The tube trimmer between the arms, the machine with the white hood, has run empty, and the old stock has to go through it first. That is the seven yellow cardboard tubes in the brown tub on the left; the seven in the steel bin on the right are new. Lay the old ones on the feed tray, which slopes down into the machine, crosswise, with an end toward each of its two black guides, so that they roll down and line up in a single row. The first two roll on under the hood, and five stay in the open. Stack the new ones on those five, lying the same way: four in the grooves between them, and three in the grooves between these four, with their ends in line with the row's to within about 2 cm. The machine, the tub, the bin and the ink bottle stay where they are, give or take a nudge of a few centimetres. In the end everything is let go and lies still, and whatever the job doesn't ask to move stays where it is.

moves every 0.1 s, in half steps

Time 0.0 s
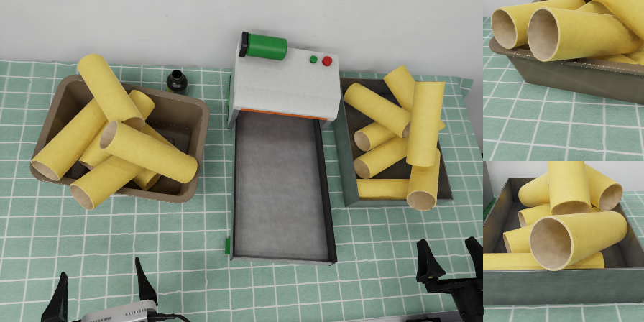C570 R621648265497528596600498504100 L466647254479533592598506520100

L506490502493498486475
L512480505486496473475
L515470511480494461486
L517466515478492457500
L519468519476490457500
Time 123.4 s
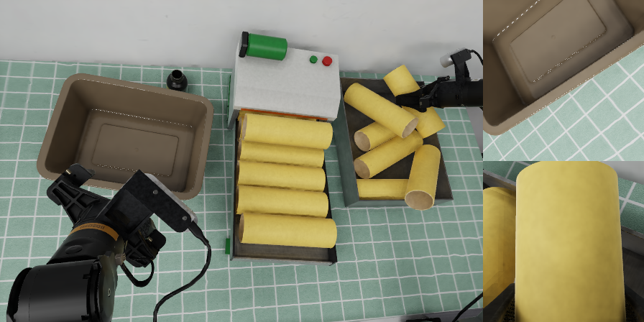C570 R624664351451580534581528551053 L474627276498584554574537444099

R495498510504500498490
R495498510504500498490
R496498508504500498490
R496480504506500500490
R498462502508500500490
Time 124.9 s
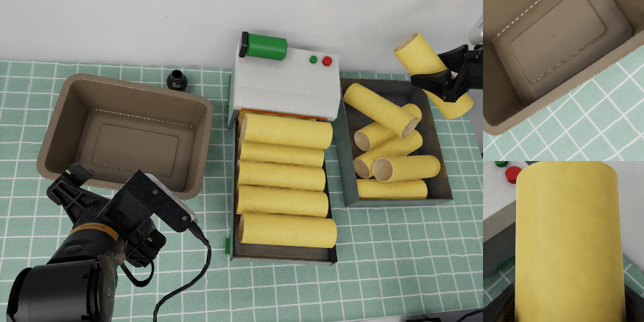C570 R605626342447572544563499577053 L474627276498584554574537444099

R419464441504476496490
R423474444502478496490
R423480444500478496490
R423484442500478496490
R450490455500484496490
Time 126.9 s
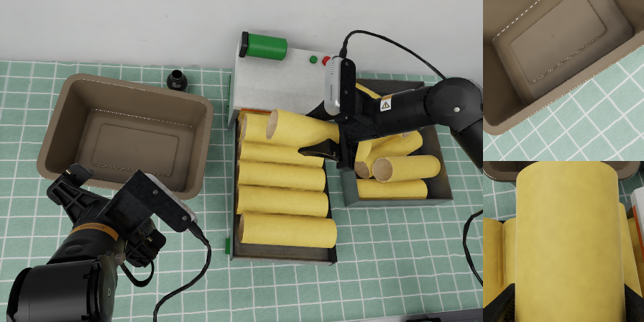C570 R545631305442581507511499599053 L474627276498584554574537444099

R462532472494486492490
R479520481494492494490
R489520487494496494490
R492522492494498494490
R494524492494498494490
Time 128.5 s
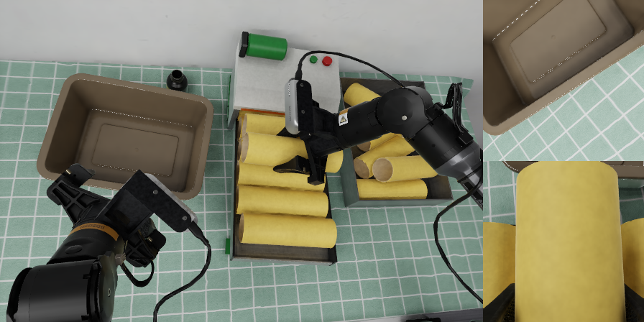C570 R537641301447585498503504600053 L474627276498584554574537444099

hold
hold
hold
hold
hold
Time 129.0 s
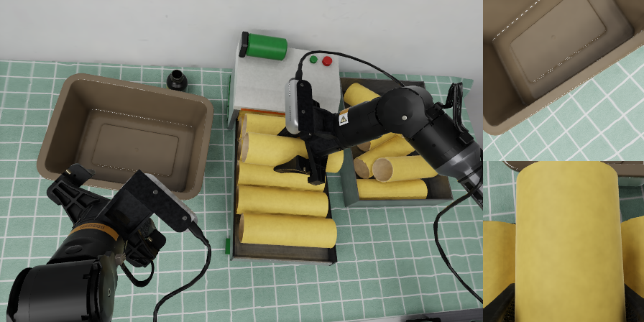C570 R538641301447585498503504600053 L474627276498584554574537444099

hold
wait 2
R506506504514502499490
R510512507526502495490
R511518511538502494490
R507512512546502495490
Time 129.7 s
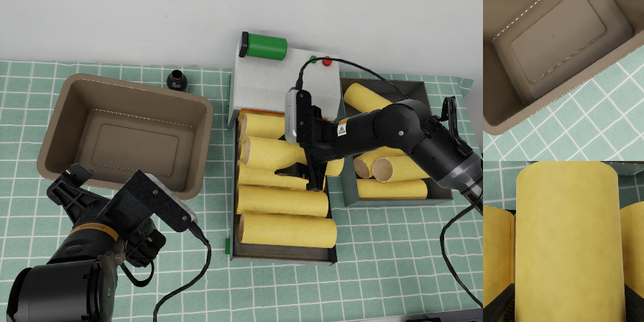C570 R539645301451587507505494600053 L474627276498584554574537444099

R503510514548502495490
R501510514546502495490
R499508514532502498490
R499506512520502501490
R499502510510502503490
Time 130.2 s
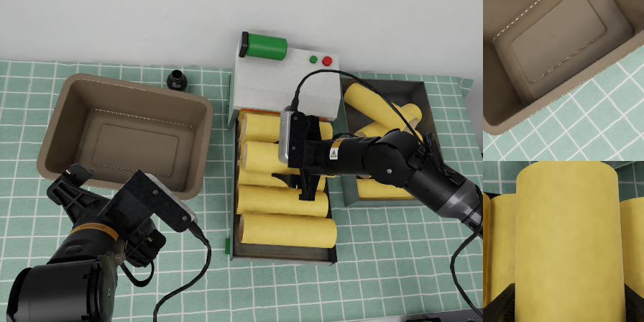C570 R540649302454585525503474596053 L474627276498584554574537444099

R500500508508502504490
R500498506506500502514
R500496506506500502511
R500494504506500502507
R500494504
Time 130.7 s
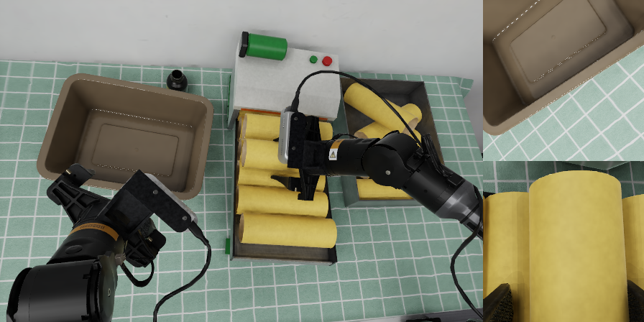C570 R540650302454585526504473596064 L474627276498584554574537444099

R500494504
R502494504
R506476496
R511458489
R521430477500502500500
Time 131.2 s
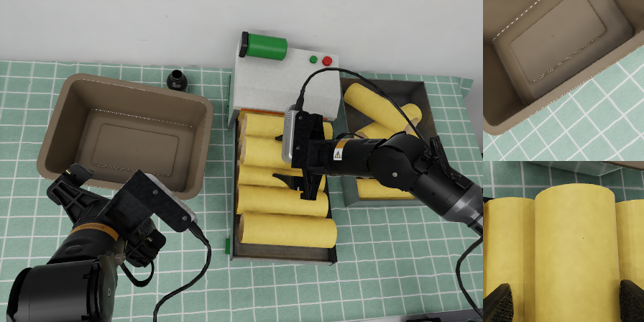C570 R540646302452583528504470595064 L474627276498584554574537444099

R532414468498506498500
R552398471494518492511
R567388476493528486511
R578412494491530483506
R586436507493530484500
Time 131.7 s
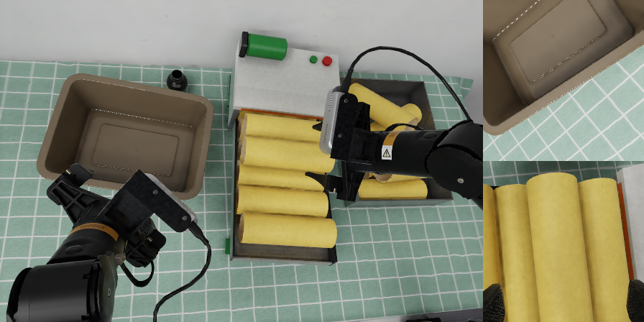C570 R551626299461586532514471595074 L474627276498584554574537444099

R573464512493524488500
R575486526495526488500
R578498539497526488500
R583504547497528488500
R560504533498520492500
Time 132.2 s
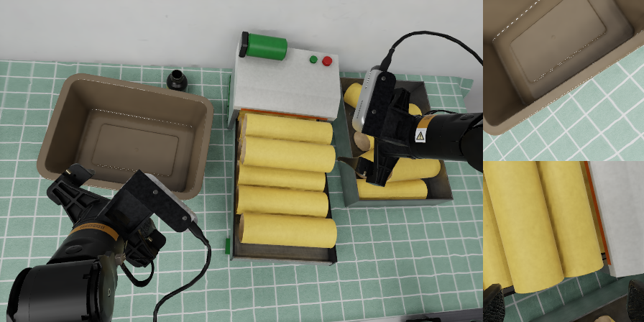C570 R565623305473589536527471592074 L474627276498584554574537444099

R556514535497520490500
R558526541495522488500
R569536552495528486500
R556532541495522488500
R554536543495522488500
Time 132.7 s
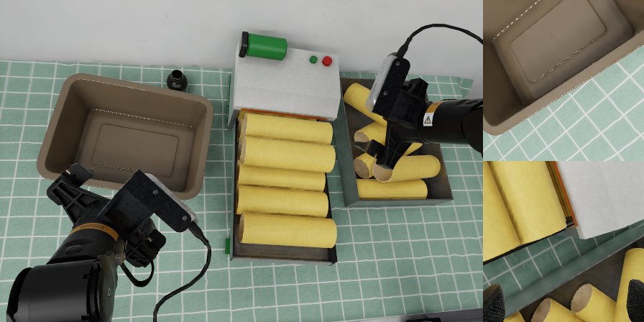C570 R576627312484591538537469588074 L474627276498584554574537444099

R553538547495524488500
R563546556493528486500
R550538543495522488500
R550540543495522488500
R552544545495524488500
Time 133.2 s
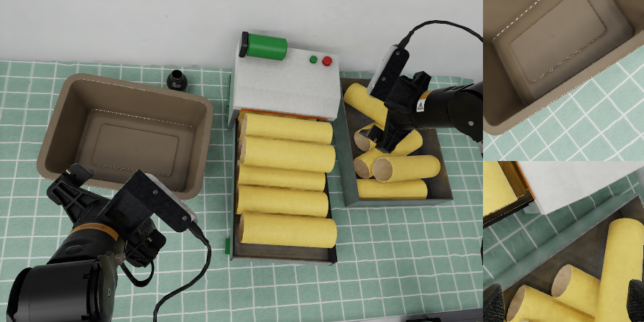C570 R584634321497593538546468583074 L474627276498584554574537444099

R559550553497528486500
R548542541497522488500
R546542543499522488500
R545544549501524488500
R549548553501526488500
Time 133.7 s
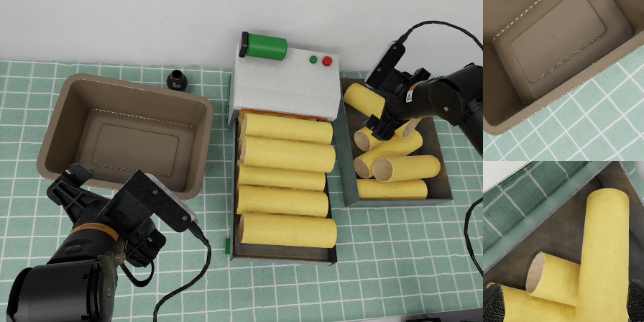C570 R593643329510593536554465576074 L474627276498584554574537444099

R543542547501522490500
R536538538500518492500
R528532532502514494500
R524528529502510496500
R522524527502508496500
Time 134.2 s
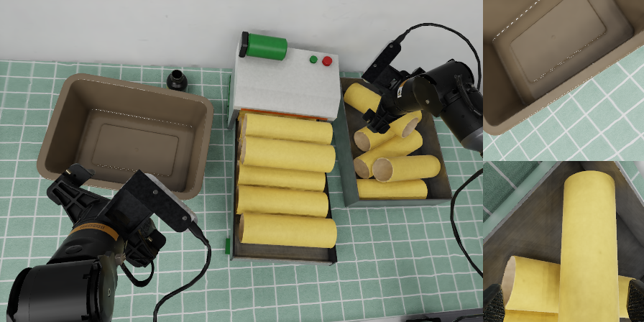C570 R599650335518592534559462571074 L474627276498584554574537444099

R519520523502508496500
R517518521502508498500
R515518519502508498500
R515518519500506498500
R517516517500506498500
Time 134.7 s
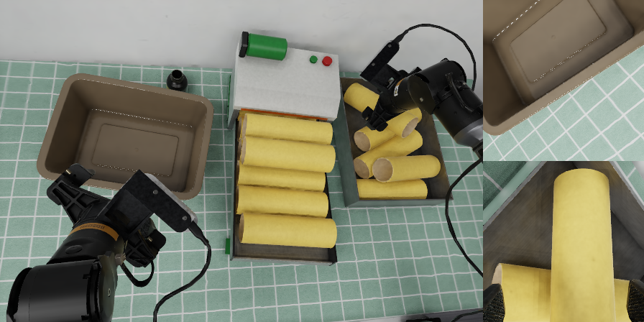C570 R601653337520592534561462570074 L474627276498584554574537444099

R515514515500506498500
R513510511
R510506509
R508504508
R508504508
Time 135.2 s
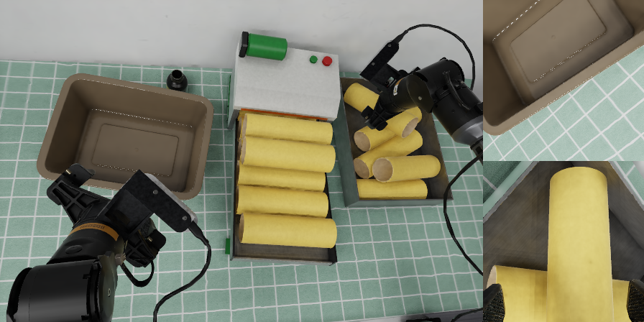C570 R601654338520592534561461569074 L474627276498584554574537444099

R508504508
R508504504
R504502502
hold
hold
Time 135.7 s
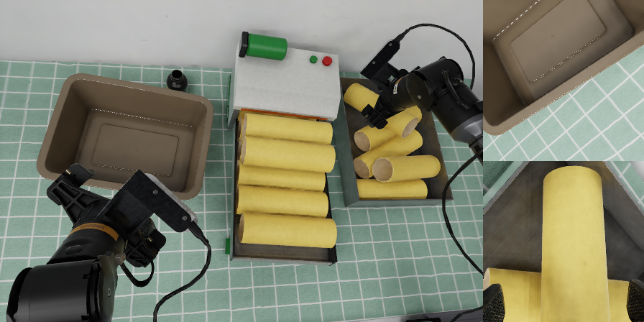C570 R602654339521592534562461568074 L474627276498584554574537444099

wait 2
R513526511496504494500
R525550521491508487500
R529562524491508487500
R529562516491508489500
R524548509492504494500
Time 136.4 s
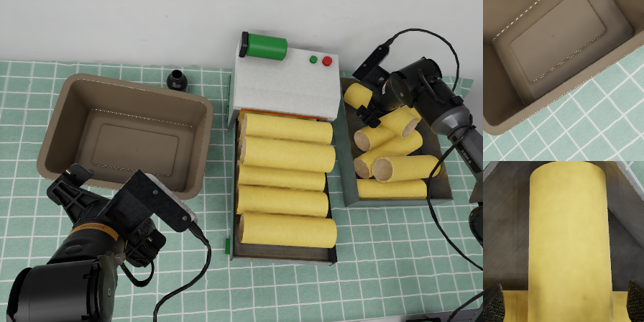C570 R606664343528592529562460567074 L474627276498584554574537444099

R518534509
R512524507
R508516506
R504512506
R504512506
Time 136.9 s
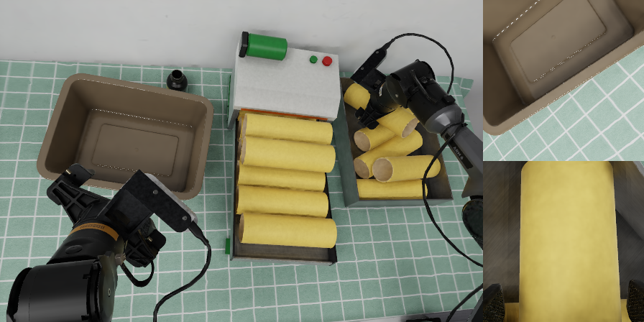C570 R608668344529592528562460567074 L474627276498584554574537444099

R504510504
R504510502
R502506502500500500468
R502504500500500500468
R502502500500500500481
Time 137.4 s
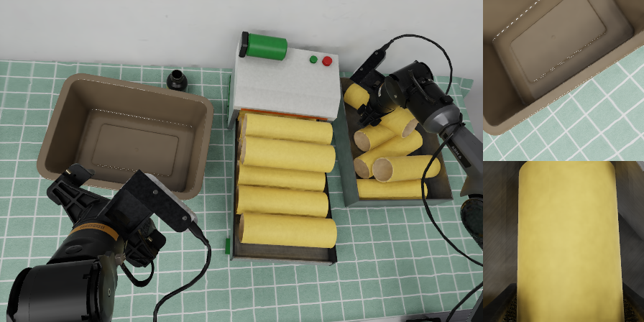C570 R608670345529592527562460567053 L474627276498584554574537444099

R502502500500500500490
R502502500500500500490
R500502500500500500490
R500480500504500500490
R502460500506500502490
R498426496510494507490
R496392494513490511490
R483362485515482517490
R471352474513476523490
